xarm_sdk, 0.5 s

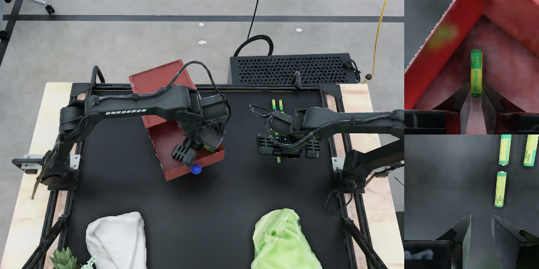R 69 -239 68, 1 19 -98, 0 -98 -19, 19. L 65 4 162, -6 -24 -97, -87 49 -7, 9. Camera -309 -5 1037, 42 1 -91, 1 -100 -1
right.set_servo_cartesian([69.4, -238.8, 67.6, -169.2, -0.5, 0.0])
right.set_gripper_position(198)
left.set_servo_cartesian([64.6, 3.9, 161.7, -175.7, -13.6, -120.6])
left.set_gripper_position(96)

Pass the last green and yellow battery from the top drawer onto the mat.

right.set_servo_cartesian([64.3, -222.7, 94.2, -159.3, -0.2, 0.2])
right.set_gripper_position(201)
left.set_servo_cartesian([64.7, 5.9, 173.5, -173.4, -14.5, -124.5])
left.set_gripper_position(0)
